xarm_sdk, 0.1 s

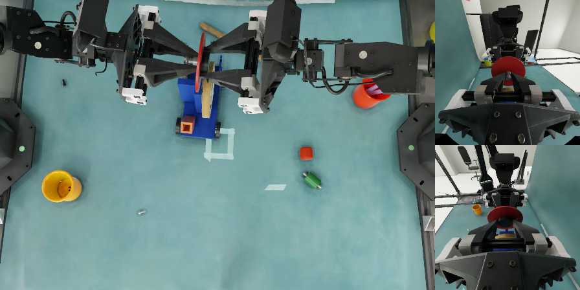R 100 15 218, 12 94 -32, 99 -12 1, 37. L 104 47 215, -13 -99 -1, -99 13 0, 15. Camera -151 8 782, 21 -1 -98, 1 -100 1
right.set_servo_cartesian([100.4, 15.0, 218.3, 179.1, -71.5, 83.9])
right.set_gripper_position(478)
left.set_servo_cartesian([104.4, 47.1, 215.2, 176.4, -89.5, -93.6])
left.set_gripper_position(192)

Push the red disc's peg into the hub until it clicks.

right.set_servo_cartesian([97.1, 16.2, 216.7, 179.1, -71.5, 84.4])
right.set_gripper_position(0)
left.set_servo_cartesian([104.8, 47.0, 215.2, 147.7, -89.9, -64.4])
left.set_gripper_position(569)
